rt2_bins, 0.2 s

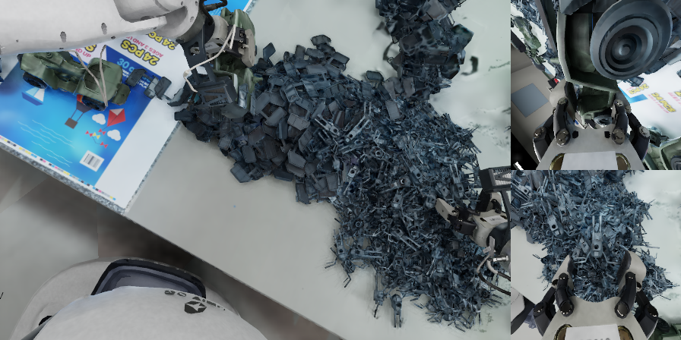R 442 -424 144, 59 29 -76, 43 -90 -1, 82. L 548 50 149, 23 -60 -77, -21 74 -64, 62. Camera 143 55 882, 29 -13 -95, 29 -93 22

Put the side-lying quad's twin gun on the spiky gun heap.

0 128 127 129 128 128 128 171 128 128 128 128 128 128 211
